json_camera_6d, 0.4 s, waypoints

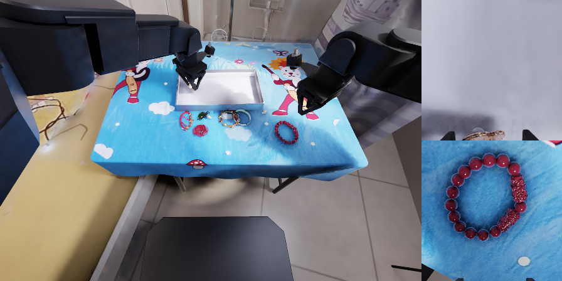R 252 -85 450, 0 50 86, 82 -50 29, 30. L -67 -202 616, 1 50 86, 70 61 -37, 35. Base. Camera 469, 0 -50 -87
{"right": {"position": [0.252, -0.085, 0.450], "rotation": [-0.578, -0.706, 0.409, 0.816, -0.500, 0.290], "gripper": 0.030}, "left": {"position": [-0.067, -0.202, 0.616], "rotation": [0.712, -0.611, 0.347, 0.702, 0.611, -0.366], "gripper": 0.035}, "base": [0.000, 0.000, 0.000]}

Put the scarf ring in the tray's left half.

{"right": {"position": [0.253, -0.085, 0.450], "rotation": [-0.580, -0.702, 0.412, 0.815, -0.497, 0.299], "gripper": 0.029}, "left": {"position": [-0.067, -0.198, 0.624], "rotation": [0.717, -0.605, 0.348, 0.698, 0.619, -0.362], "gripper": 0.032}, "base": [0.000, 0.000, 0.000]}
